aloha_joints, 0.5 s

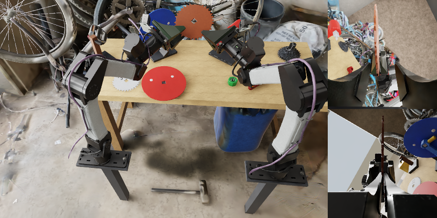R joints 24 97 53 67 -22 78, 392 -48 793, 62 70 36, 49 0 -87, 3. L joints -24 97 54 67 24 -78, 387 44 801, 59 -72 38, -52 2 86, 49. Camera -410 -17 1332, 61 12 -78, 12 -99 -6
[-0.423, 1.687, 0.938, 1.174, 0.421, -1.357, 0.57, 0.423, 1.685, 0.918, 1.165, -0.390, 1.355, 0.04]

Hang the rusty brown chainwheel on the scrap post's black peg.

[-0.425, 1.688, 0.940, 1.134, 0.400, -1.346, 0.57, 0.423, 1.685, 0.918, 1.165, -0.390, 1.355, 0.00]
